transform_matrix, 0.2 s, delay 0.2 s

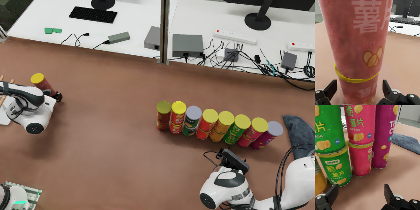R 416 -475 61, 76 -46 -47, -52 -86 0, 88. L 575 599 38, 79 40 -47, 45 -89 1, 88. Camera 34 -155 1083, 49 10 -86, 20 -98 0
right matrix: 0.401 -0.516 0.757 0.416 -0.243 -0.856 -0.456 -0.475 0.883 -0.001 -0.468 0.061; gripper: 0.088
left matrix: 0.417 0.453 0.788 0.575 0.219 -0.891 0.397 0.599 0.882 0.007 -0.471 0.038; gripper: 0.088

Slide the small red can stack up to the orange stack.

right matrix: 0.400 -0.515 0.758 0.416 -0.243 -0.857 -0.454 -0.475 0.884 -0.002 -0.468 0.061
left matrix: 0.417 0.453 0.788 0.575 0.217 -0.891 0.398 0.599 0.883 0.005 -0.470 0.037; gripper: 0.089
